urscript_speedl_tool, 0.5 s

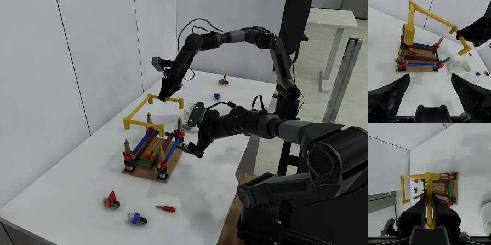R -72 455 859, -47 68 -56, 23 71 66, 11. L 27 500 696, -55 61 57, 40 -41 82, 98. Camera 643, 0 55 84, 100 0 0

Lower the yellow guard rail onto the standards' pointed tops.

speedl(in_tool([-0.005, 0.003, 0.023, 0.00, -0.01, -0.01]), a=5) # right
rq_move(255) # right
speedl(in_tool([0.000, 0.000, 0.000, 0.00, 0.00, 0.00]), a=5) # left
rq_move(0) # left
